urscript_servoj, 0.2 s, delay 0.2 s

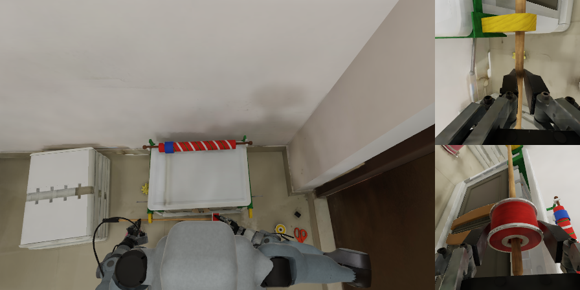R joints -72 22 -40 112 -54 3 33, 178 -38 280, 45 86 -22, 39 3 92, 61. L joints 145 -71 -58 -131 56 -9 10, 168 347 274, 70 -7 -71, -71 -2 -70, 10. Camera 65 -25 1568, 37 -1 -93, 0 -100 2
servoj([-1.2618, 0.3895, -0.6920, 1.9582, -0.9353, 0.0543, 0.5786]) # right
rq_move(102) # right
servoj([2.5349, -1.2317, -1.0143, -2.2875, 0.9703, -0.1635, 0.1793]) # left
rq_move(230) # left

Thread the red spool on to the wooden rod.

servoj([-1.2954, 0.3971, -0.6504, 1.9608, -0.9468, 0.0640, 0.5702]) # right
rq_move(203) # right
rq_move(255) # left
